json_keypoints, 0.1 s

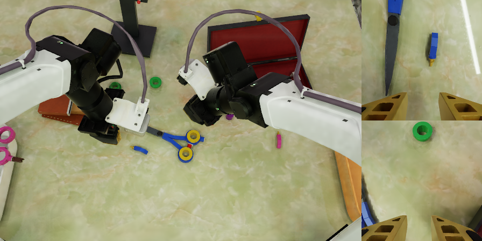R 342 -60 62, 36 40 -84, 74 -68 -1, 22. L 279 111 62, -9 -28 -95, -96 28 1, 29. Camera 2 3 707, 42 -4 -91, -2 -100 4
{"right": {"points": [298.5, -108.6, 162.5, 326.7, -45.9, 62.0, 357.5, -74.2, 61.7]}, "left": {"points": [290.1, 144.6, 176.7, 255.4, 117.5, 62.4, 302.7, 103.8, 61.9]}}

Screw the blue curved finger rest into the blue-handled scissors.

{"right": {"points": [297.3, -109.2, 180.9, 327.2, -47.2, 80.3, 358.4, -76.9, 80.5]}, "left": {"points": [283.8, 139.4, 168.2, 245.7, 110.5, 55.5, 290.5, 92.9, 55.2]}}
